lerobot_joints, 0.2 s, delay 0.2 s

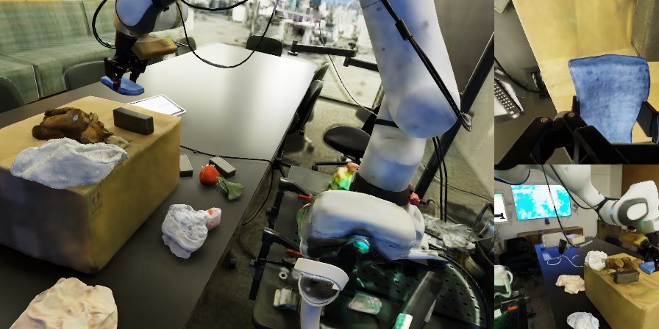R joints -3 34 -6 -92 2 142 2, 747 -109 364, 24 -8 -97, 21 98 -3, 57. Camera 177 666 688, 17 -84 -51, -94 -29 16
{"j1.pos": -2.7, "j2.pos": 34.1, "j3.pos": -6.1, "j4.pos": -92.1, "j5.pos": 2.0, "j6.pos": 142.0, "j7.pos": 1.9, "grip.pos": 65}

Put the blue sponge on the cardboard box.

{"j1.pos": -5.5, "j2.pos": 50.9, "j3.pos": -2.8, "j4.pos": -67.9, "j5.pos": 3.9, "j6.pos": 135.8, "j7.pos": -2.6, "grip.pos": 21}
